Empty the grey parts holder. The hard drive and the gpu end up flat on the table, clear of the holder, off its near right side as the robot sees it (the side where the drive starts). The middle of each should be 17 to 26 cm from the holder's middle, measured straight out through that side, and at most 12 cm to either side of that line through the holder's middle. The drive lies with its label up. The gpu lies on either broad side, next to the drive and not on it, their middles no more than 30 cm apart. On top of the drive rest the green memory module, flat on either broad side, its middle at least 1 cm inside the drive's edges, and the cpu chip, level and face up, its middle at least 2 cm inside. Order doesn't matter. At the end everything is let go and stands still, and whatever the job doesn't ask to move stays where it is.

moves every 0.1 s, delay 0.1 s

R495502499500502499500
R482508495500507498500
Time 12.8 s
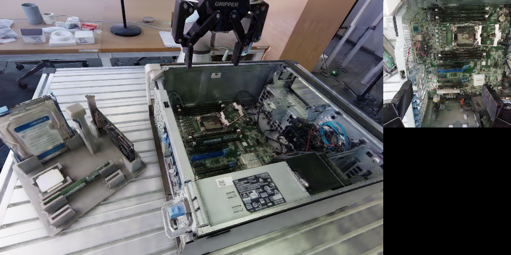C546 R516545332502600505597496524087

R462516491500514495500
R439525488499523493500
R415534487498531490500
R395541491497538488500
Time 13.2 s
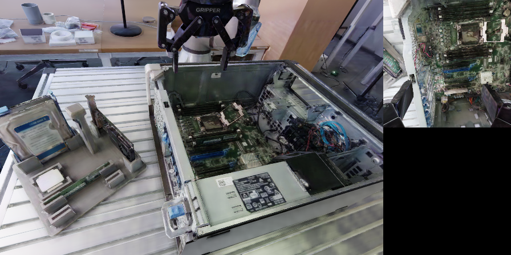C546 R506549330507600504599492512087

R381545498496543486500
R405536502497534489500
R402536509496535489500
R403536517495534490500
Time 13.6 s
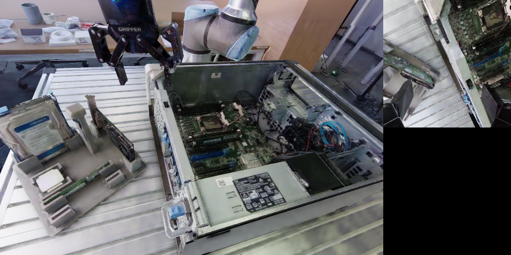C546 R480559329518598497596482481087

R402535522495534490500
R410532525495532491500
R429525523496525493500
R453517517497517495500
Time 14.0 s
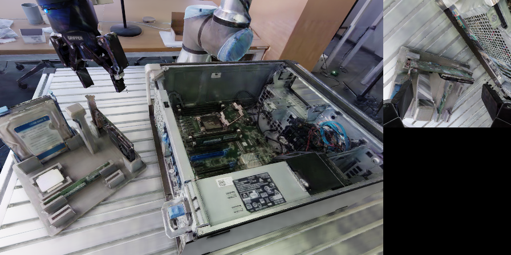C546 R458567334523596487586474456087

R472510511498510497500
R485506506499505499500
R493503502
R497502501
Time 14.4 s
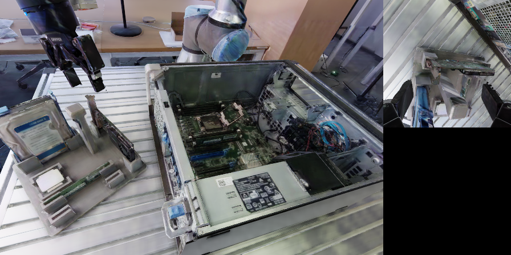C546 R451569337524596484582471450087

hold
hold
hold
hold
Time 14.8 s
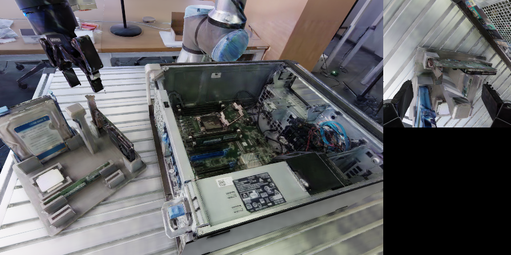C546 R451570337524596484581471450087

hold
R500504499500508500469
R499509499500517500469
R499515499500517500460
R499519499500515500460
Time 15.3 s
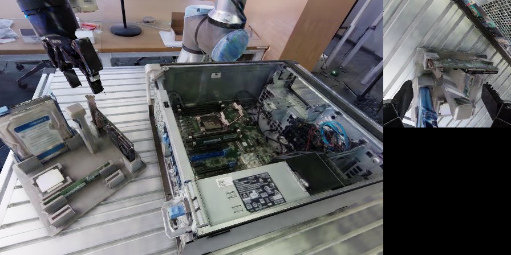C546 R451572337523596482577471443074

R499516499500510500468
R500518499500506500475
R500519500500503500487
R500517500500502500489
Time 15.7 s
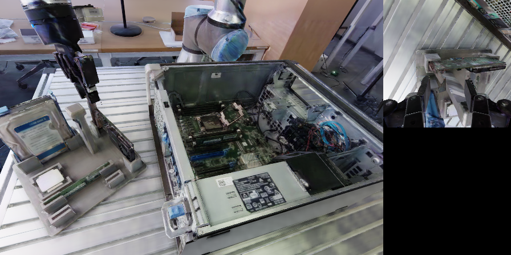C546 R451576336521596480572471437043

R500514500500501500492
R500511500
R500508500
R500506500
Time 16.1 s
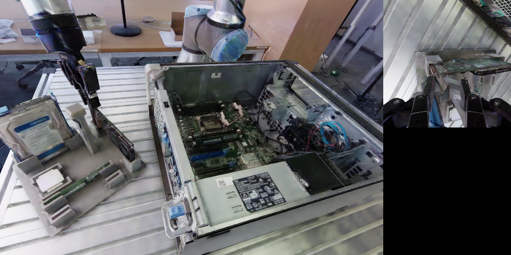C546 R451579336521596480572471437035

R500504500500500500464
R500503500500500500464
R500502500500500500464
hold
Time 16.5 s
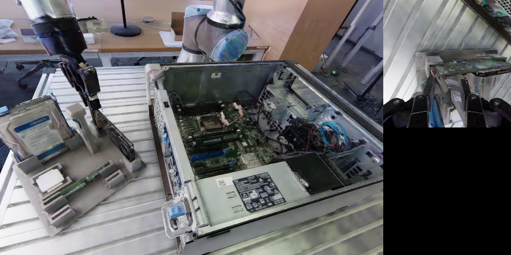C546 R451580336521596480572471437023

R500501500500500500476
R500500500500500500488
R500498500500500500488
R500496500500500500488
R500491500
R500486500
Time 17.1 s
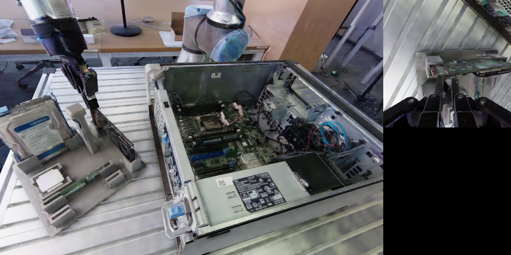C546 R451580336521596480572471437012

R500481500
R499478500
R500477500
R500476500500498500490
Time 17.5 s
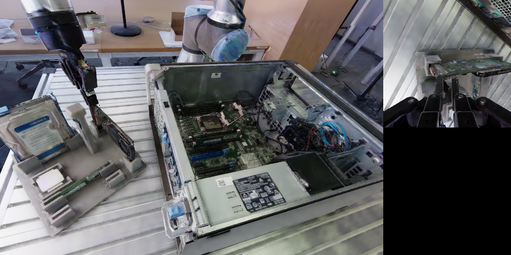C546 R451576336521596480572471437012

R500477503500494500490
R500478506499489500490
R501480510499483500490
R501481513499479501490
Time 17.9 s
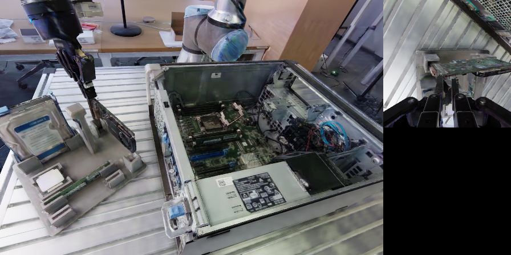C546 R451571337523596481575471441012

R501486511500482501490
R501490508500487501490
R500493505500493501490
R500495502500496500490
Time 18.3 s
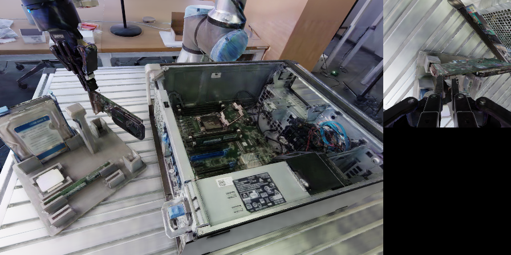C546 R452569340525596484583471452012

R500496501
R499497500
R499497500
hold
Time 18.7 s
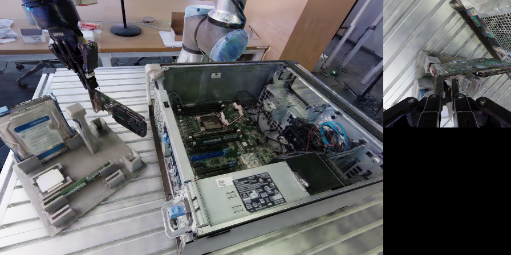C546 R452568340525596485583471453012

hold
hold
hold
hold
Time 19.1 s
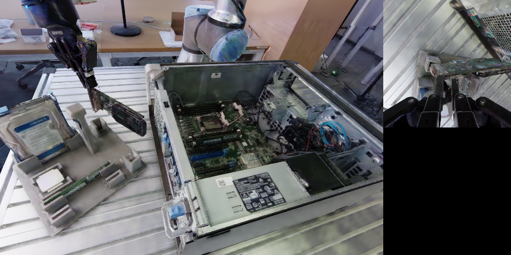C546 R451568340525596485583471453012

hold
R495503504502502499490
R481509513507507494490
R462518529515514487490
R442527548523521478490
R428534567530526471490
R421538583534529465490
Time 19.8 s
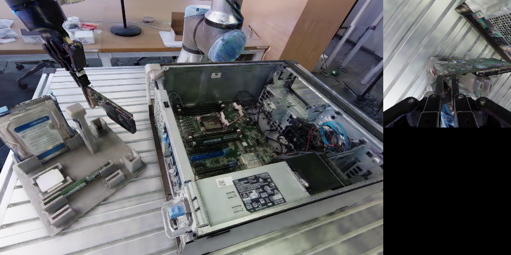C546 R441572348535593494573468439012

R422539593535529462490
R442530575527522470490
R450527574524519471490
R460523567520516474490
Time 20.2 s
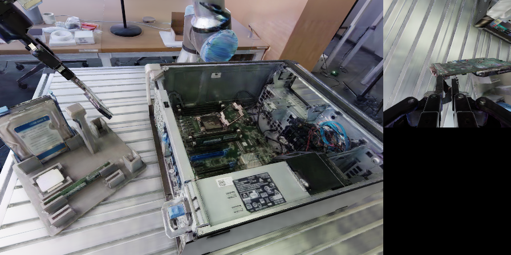C546 R424580368560580506548470417012

R469519555516513478490
R479513540511509484490
R488509524507505490490
R494505513504503495490
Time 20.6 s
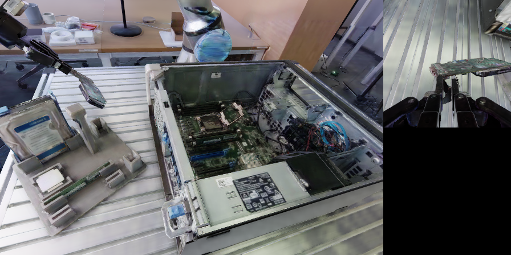C546 R417584380573568508534474410012

R498503506502501497490
R499502503
R500502502
hold
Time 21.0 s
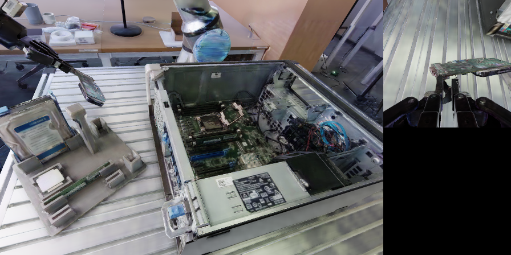C546 R416585382575566509533475409012

hold
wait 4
R501504499503503494490
R501509499506507488490
R501514499510510482490
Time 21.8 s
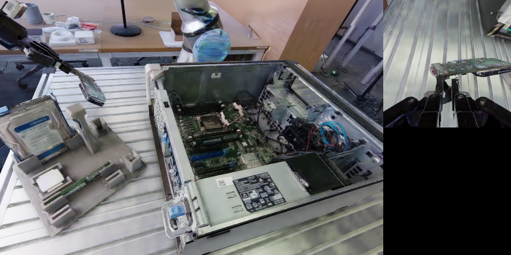C546 R417585382577564509531475408012

R501517499512512478490
R501519499513513476490
R501519499513513475490
R501515499510510481490
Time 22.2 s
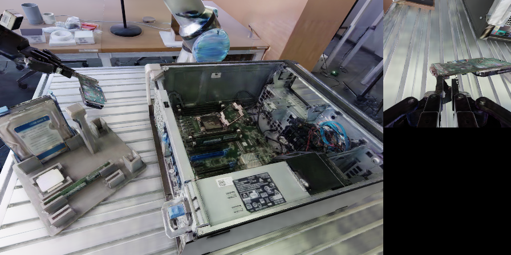C546 R417590382588548506518479404012

R500514499510510482490
R500514499510510482490
R500512500509509484490
R500513500508507486490
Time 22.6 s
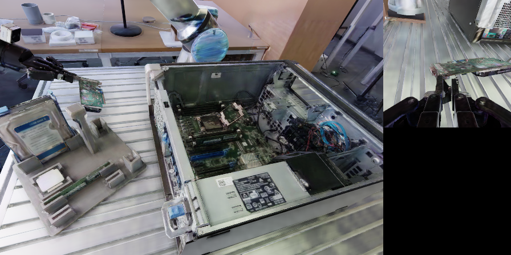C546 R417593381594533502507486401012

R500512500506506489490
R500512500505505491490
R500510499504504494490
R500509499503503496490
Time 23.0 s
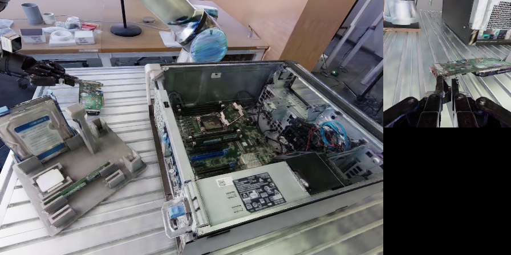C546 R417596381597525499501490401012

R500508499502502497490
R500507500
R500505500
R500504500500500500532
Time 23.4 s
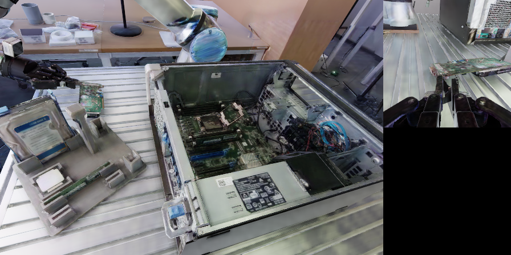C546 R417598381597522497499491400012

R500503500500500500532
R500502500500500500532
R500502500500500500532
R500496500500500500528
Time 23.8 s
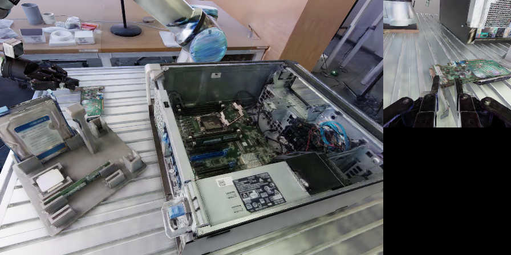C546 R417598381597522497499491400035

R500491500500500500514
R500486500500500500520
R500481500500500500520
R499483500500500500516
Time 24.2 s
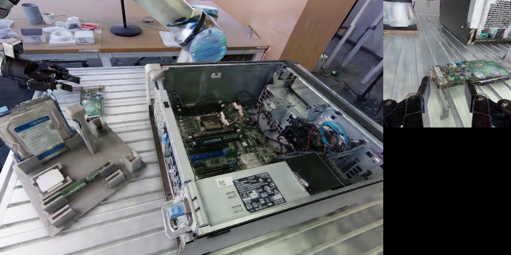C546 R417597381598522497499491400049

R499487500500500500515
R499491500
R499494500
R499496500
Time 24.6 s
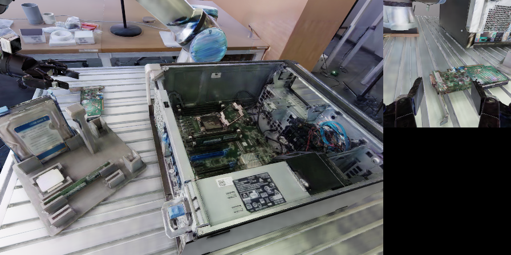C546 R417594381598522497499491400064

R499497500
hold
hold
hold
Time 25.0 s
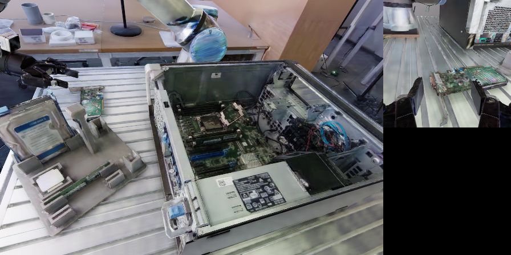C546 R417593381598522497499491400064

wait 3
R500501498500499502500
R501500492499497507500
R501499482497493514500
R501497470495488523500
R500493457492483532500
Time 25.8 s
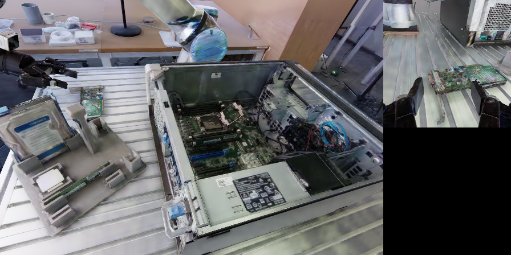C546 R417593379596529500503490401064

R498487445489478540500
R497479433486474546500
R496469423484472550500
R497458415481470553500
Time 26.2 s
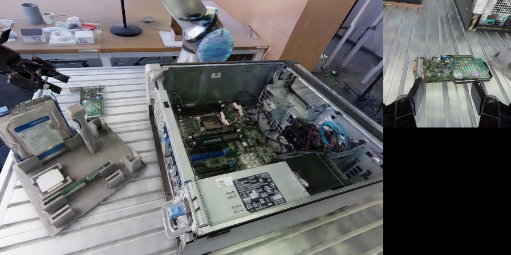C546 R416590366579560513526487404064

R500447409479469554500
R505436407478470553500
R511428409477471550500
R516425415478473546500
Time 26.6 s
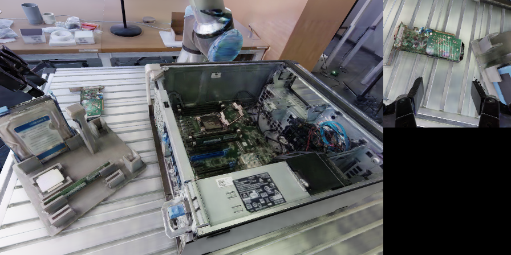C546 R416578344541590515554490417064

R520427425479477540500
R521435438482481532500
R518450455487486524500
R513467471491491515500
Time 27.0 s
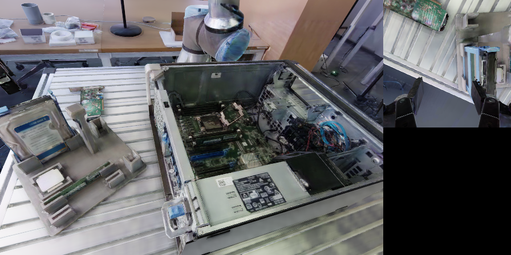C546 R419561327508600504571497429064

R509481483495494509500
R505490491498497504500
R503496496
R502499498
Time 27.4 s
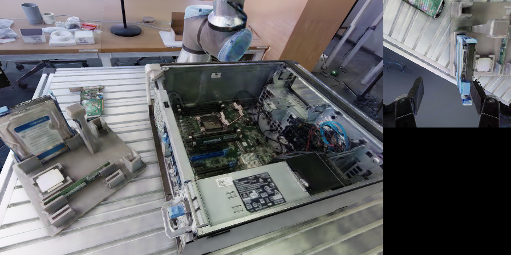C546 R421556323500600500574500433064

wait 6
R503504498
R506507495
R509511492
R511515491
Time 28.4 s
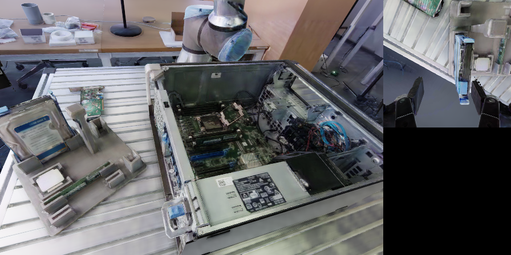C546 R422556322500600500574500433064

R512517490
R513518489
R512519490
R512519490
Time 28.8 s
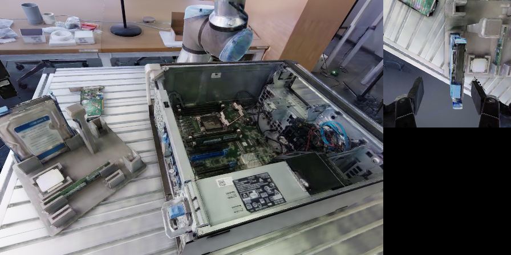C546 R425560319500600500574500433064

R510520492
R509521493
R507523495
R505524497
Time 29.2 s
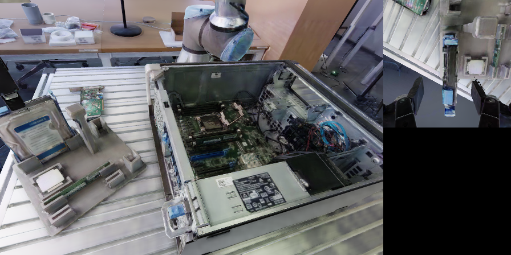C546 R427564317500600500574500433064

R503525498
R502525499
R501525500
R501526501
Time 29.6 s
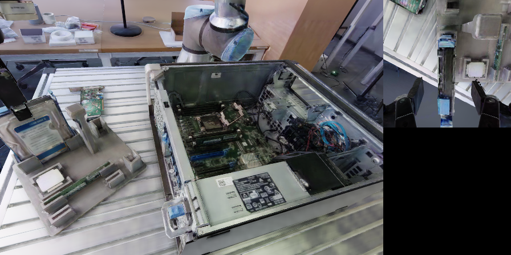C546 R428569317500600500574500433064

R501522501
R501519501
R501514501
R501510501
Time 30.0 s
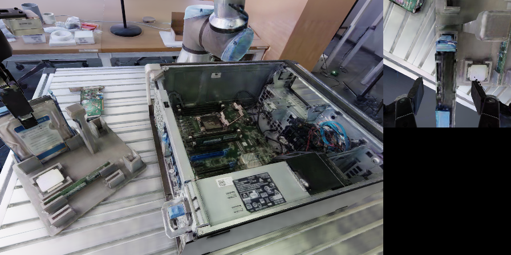C546 R428574317500600500574500433064

R501508501500500500460
R501506501500500500460
R500505501500500500460
R500503500
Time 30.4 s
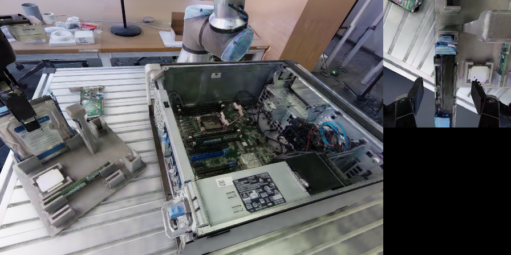C546 R428576317500600500574500433051

R500502500500500500460
R500501500500500500463
R500501500500500500474
R500501501500500500474
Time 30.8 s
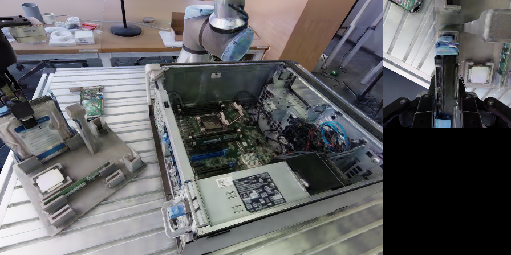C546 R428576317500600500574500433025

R500499501500500499474
R501497501
R501491501
R501485501
R500480500
R499475499
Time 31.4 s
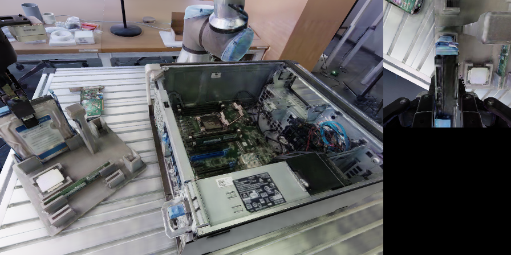C546 R428575317501600501574500433025

R499473499
R499474500
R499473500
R499473500
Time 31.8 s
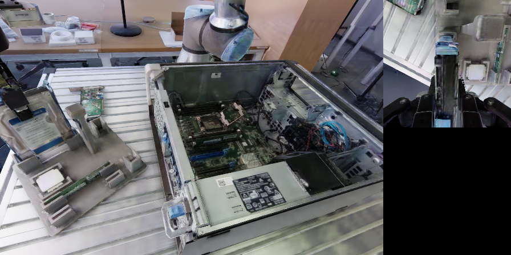C546 R428569317501600501574500433025

R499473500
R499478500
R499484500
R499489500
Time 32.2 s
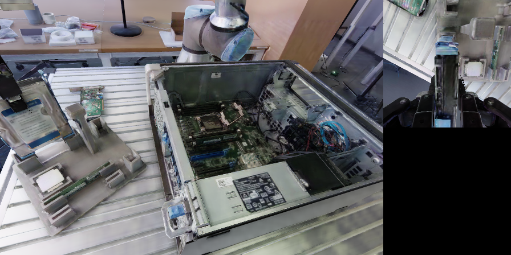C546 R428564317501600501574500433025

R499493500
R499495500
R499496500
R499497500
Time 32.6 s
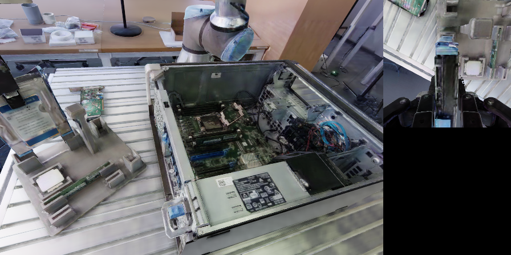C546 R428563317501600500574500433025

hold
hold
hold
hold
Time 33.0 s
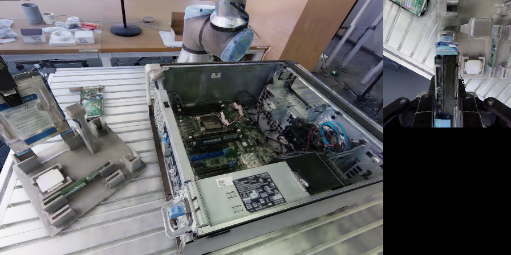C546 R428562317501600500574500433025

hold
R497502504498502499490
R494503509496504497490
R491503514494506496490
R490503516493507495490
R489503518492508494490
R488503519492508494490
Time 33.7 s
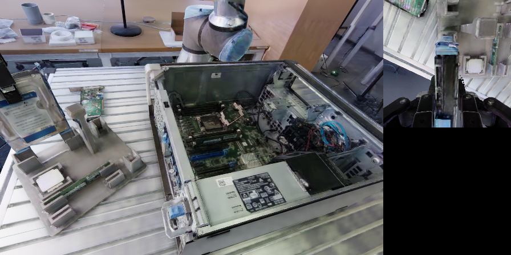C546 R426563320504600495571494430025

R487503519492508494490
R488503519492508494490
R488503519492508494490
R488503519492508494490
